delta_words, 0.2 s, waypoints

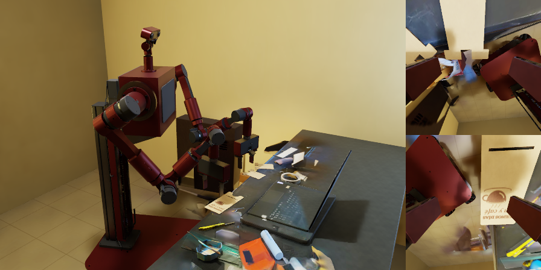R 47 811 1481, 0 100 0, 74 0 -68, 92. L 233 809 1768, 0 100 1, -70 1 -71, 92. Base. Camera 867, 0 34 94, 100 0 0

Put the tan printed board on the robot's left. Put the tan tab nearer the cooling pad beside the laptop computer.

R right 0 cw 1 close 1 L down 1 away 1 tipaway 0 B509495503
